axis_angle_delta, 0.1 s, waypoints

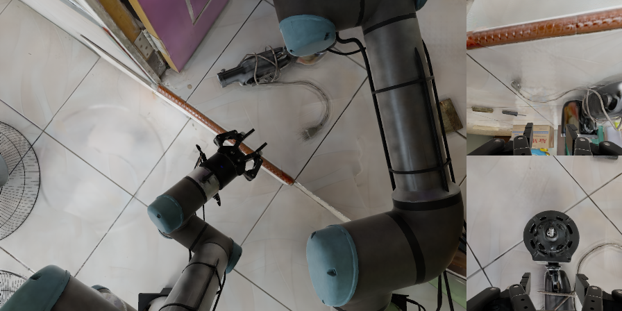R 782 -33 403, 8 -24 -97, -95 -31 0, 57. L 514 54 311, 59 -66 -47, 74 67 -1, 43. Camera 412 106 1130, 8 1 -100, 1 -100 -1

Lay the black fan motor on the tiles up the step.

done
